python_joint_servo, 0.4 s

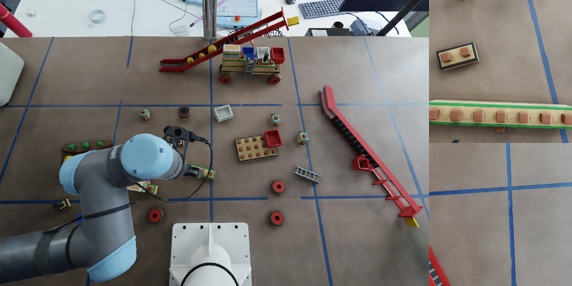R joints 91 -98 97 -89 139 2, 435 -814 213, 0 10 -100, -4 -99 -10, 88. L joints -17 -121 -110 -87 -96 -63, 297 96 96, 11 -3 -99, -29 -96 0, 85. Camera 184 -5 699, 32 -2 -95, -3 -100 1
right.servo_j([1.589, -1.704, 1.694, -1.549, 2.430, 0.037])
right.gripper.move(0.088)
left.servo_j([-0.299, -2.117, -1.917, -1.516, -1.668, -1.099])
left.gripper.move(0.085)

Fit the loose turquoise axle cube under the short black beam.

left.servo_j([-0.367, -2.178, -1.858, -1.453, -1.820, -1.047])
left.gripper.move(0.084)
